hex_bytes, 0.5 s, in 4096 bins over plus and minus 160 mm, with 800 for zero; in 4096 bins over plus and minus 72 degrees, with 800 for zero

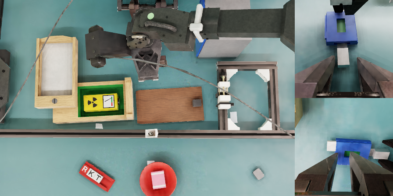R -10 763 242, 0 100 1, -9 -1 100, 13. L -6 792 313, 1 52 -85, -100 0 -1, 27. Camera 804, -1 98 18, 100 1 0

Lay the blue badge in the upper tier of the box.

5394436B883277476C6939198016897DD72C7BE943
